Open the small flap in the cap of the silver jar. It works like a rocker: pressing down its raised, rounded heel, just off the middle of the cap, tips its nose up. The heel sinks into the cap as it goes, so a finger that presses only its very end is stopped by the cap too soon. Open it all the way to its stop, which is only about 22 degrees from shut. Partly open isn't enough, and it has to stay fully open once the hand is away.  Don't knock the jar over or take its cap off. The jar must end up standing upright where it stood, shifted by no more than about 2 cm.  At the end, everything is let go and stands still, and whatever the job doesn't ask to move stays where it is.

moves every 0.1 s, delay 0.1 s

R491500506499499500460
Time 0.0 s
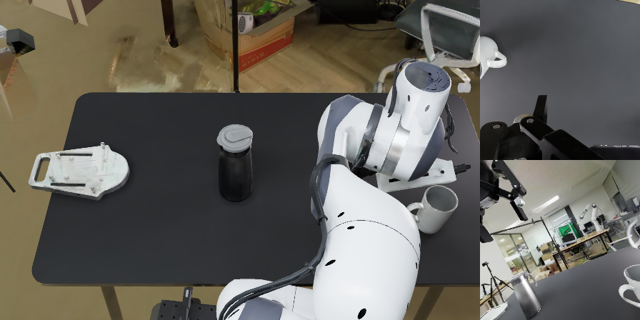C552 R569723408501599515401503486088e516648291

R482501512499498500460
R470502520498498500460
R462503526498498500460
R459504528498498501460
R459504530498498501460
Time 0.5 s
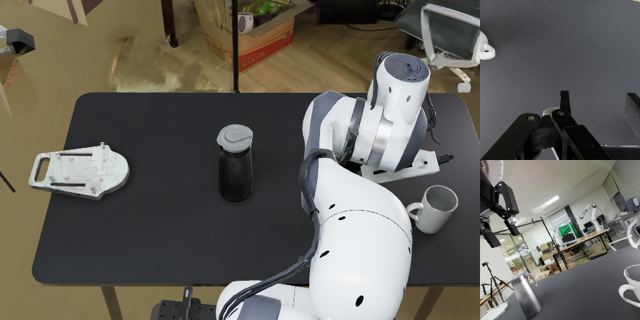C552 R559724414501599513402504482042e517647294

R460504530498499501460
R462504531498499501469
R461505532499499501479
R461506532499499501489
R461506531498499500500
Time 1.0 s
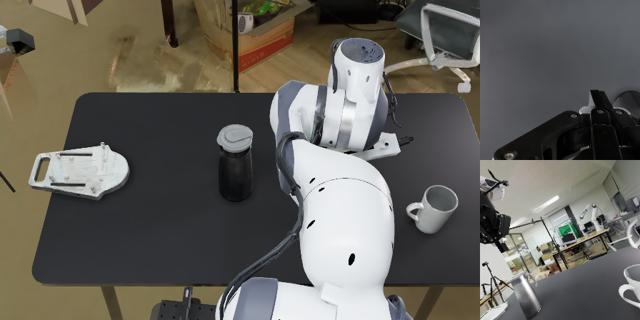C552 R544727424501599511402503479000e520643301

R461506531498499500500
R460506532498498501500
R460507533
R460507533498499501500
R460508533498499501500
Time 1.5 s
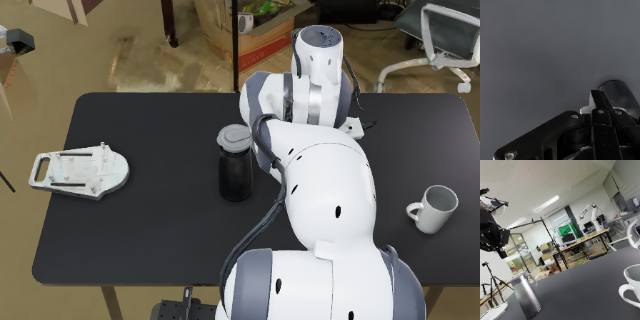C552 R529729434501600508403503475000e520640311

R459508533498498501500
R459509533
R459509533498499501500
R459510532497499501500
R459510532497499501500
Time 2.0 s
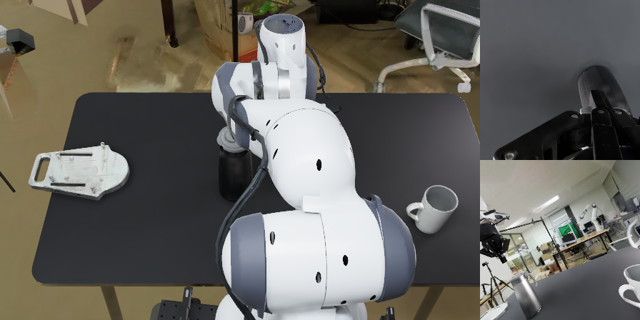C552 R514732444501600506404502471000e519637324

R458511533498499501500
R458511533498499501500
R460511532498499501500
R464509529498499501500
R469508526
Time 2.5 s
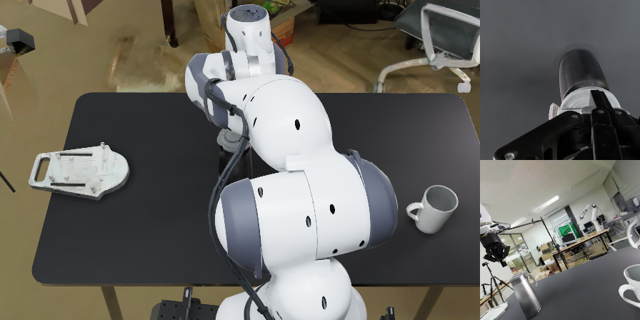C552 R500736454501600503405502468000e517637337

R474506522498500502500
R479505517
R483504514499500502500
R485503511
R486502509
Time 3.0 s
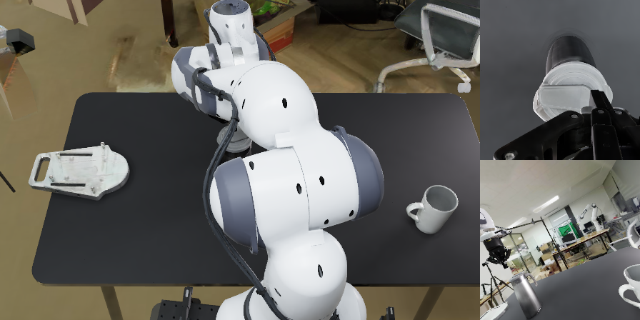C552 R493739459500600502406501466000e515637346

R487501507499500501500
R487501507
R488502507
R489502505
R492501503
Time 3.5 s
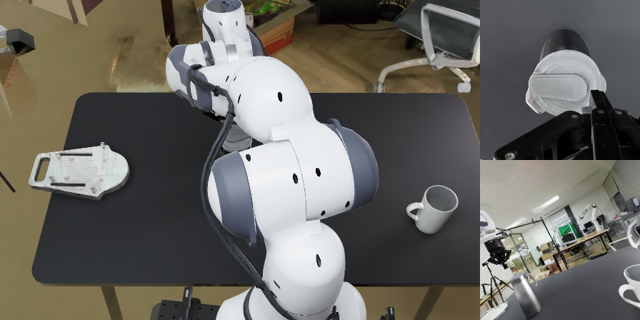C552 R490739462500600501406501465000e514638349

R494500502
R496499501
R496499500
R497499500
R497500499
R497500499
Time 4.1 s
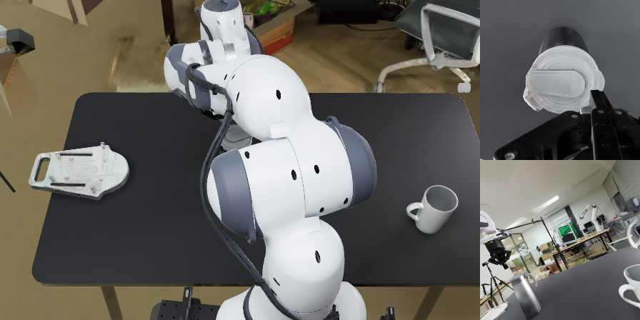C552 R489739463500600501406501465000e514638350

R497500499
hold
hold
hold
hold
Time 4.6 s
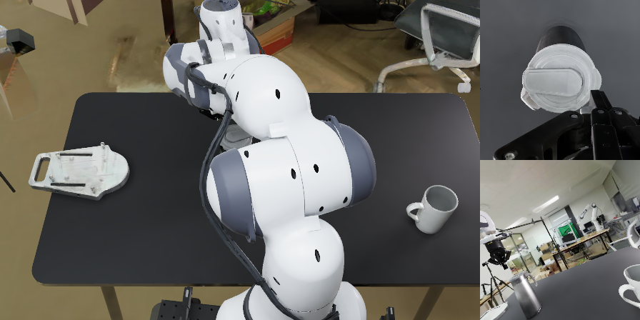C552 R488740463499600501406500466000e514638350

hold
hold
R504504503
R507508506499502500500
R509517508
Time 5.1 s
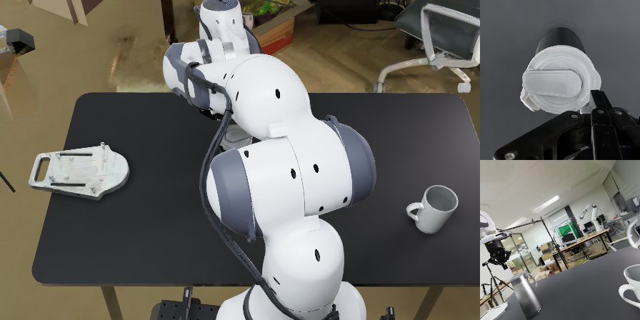C552 R488740462500600500406500466000e514639351

R510523509
R509521509
R507520509
R506517509503501500500
R505515508503501500500
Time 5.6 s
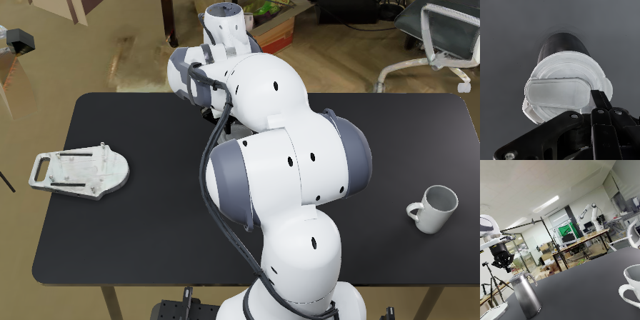C552 R490747463500600497405499468000e514640355

R505514507503501500500
R506513506503501500500
R506510505504500500500
R506510504504500500500
R506511503504500500500
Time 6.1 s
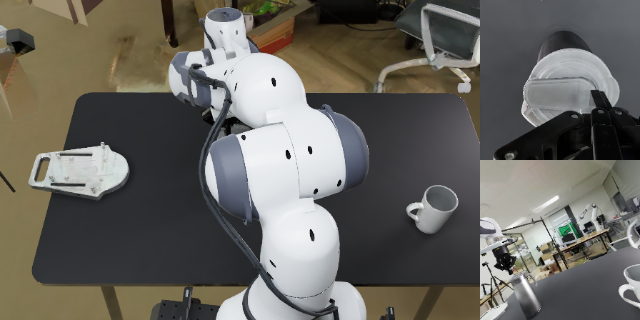C552 R490750465500600497405499469000e513640358

R506511502503500500500
R506510502503500500500
R506507502503500500500
R506505502503500500500
R506504502503500500500
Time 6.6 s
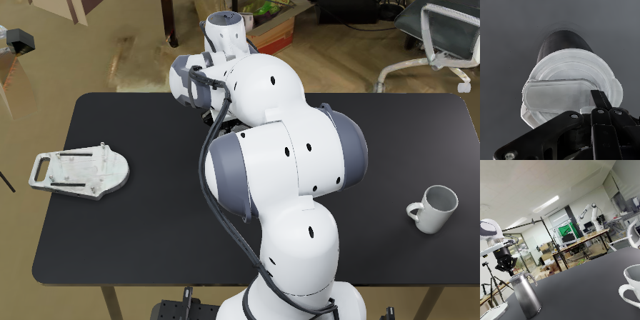C552 R490752465500600497405499469000e513641359

R506503502504500500500
R506503502504500500500
R506503500
R504501498
R503499497
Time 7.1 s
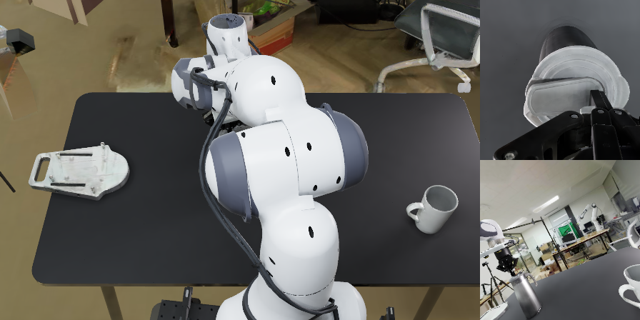C552 R491754466499600500405499469000e513641358

R503499497
R503499498
R502499498
hold
hold
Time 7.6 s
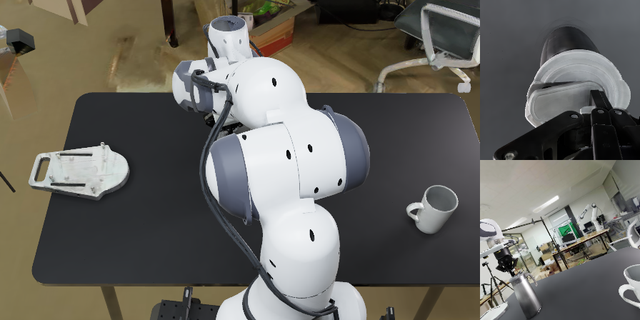C552 R491754465499600500405499470000e514640357

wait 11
R500501501
R500502501
R500504501
R500505501
R500507501
R500508501
R500510501
R500511501
R500513501
R500514501
R500516500
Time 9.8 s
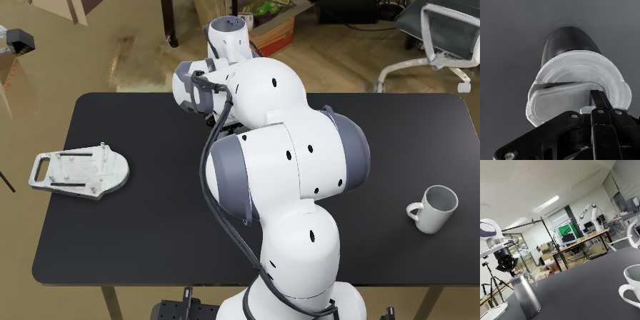C552 R492753465500600501405500469000e514640357

R500517500
R500500500
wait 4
R500493500
R500485500
R500473499
R500464498
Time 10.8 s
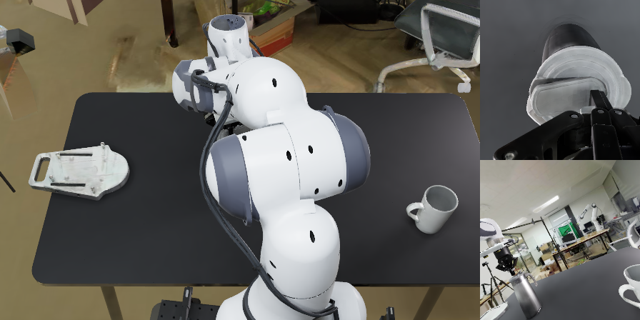C552 R492751466500600502405500469000e514640356

R501455498500500500540
R501451497500500500540
R501454496499500500540
R501459496499500500540
R501469497499500500540
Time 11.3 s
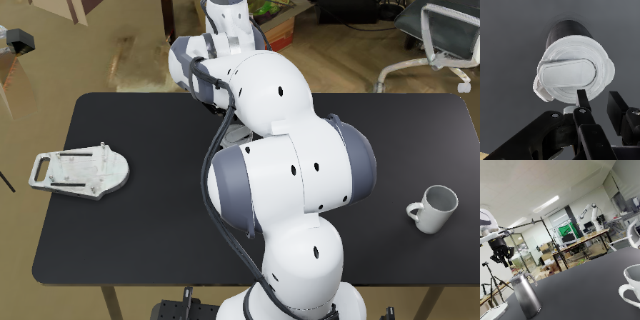C552 R491734466500600503405501469034e515638351

R501477498498500500540
R501487498498500500540
R500494499498500500535
R500498499498500500525
R500500498498500500515
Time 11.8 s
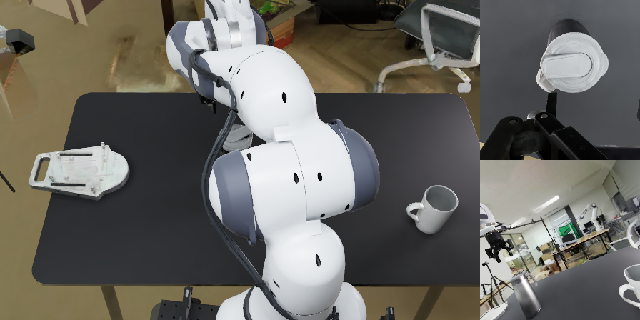C552 R492729466500600503405501469082e515638349

R500500499498500500506
hold
hold
hold
hold
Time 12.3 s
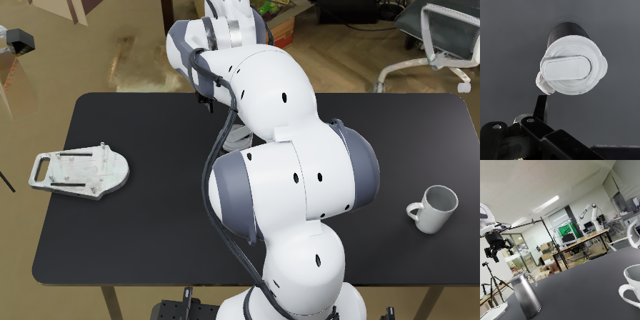C552 R492728465500600502405500469088e515638349

R500502501
R499502501
hold
hold
hold
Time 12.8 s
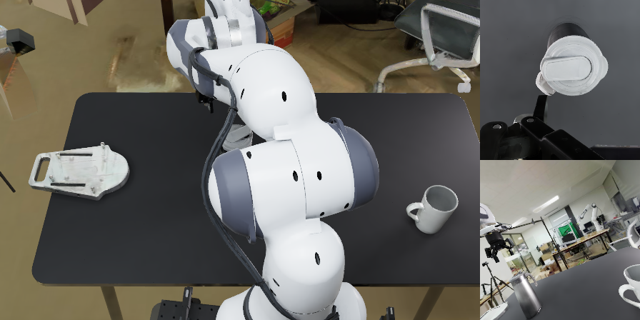C552 R492729465500600501405500469088e515638349

hold
hold
hold
hold
hold
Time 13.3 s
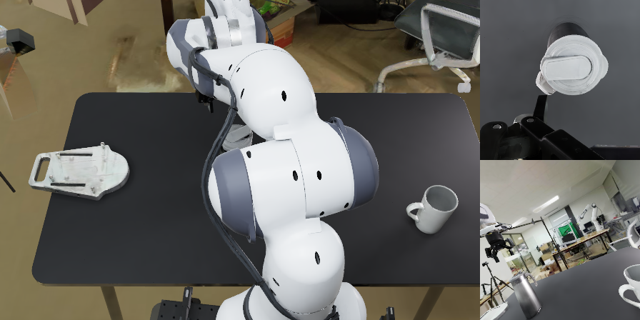C552 R492729466500600501405500469088e515638350

hold
hold
hold
hold
hold
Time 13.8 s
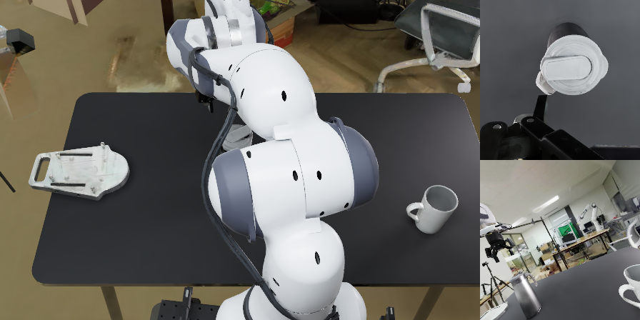C552 R492729466500600501405500469088e515638350

hold
hold
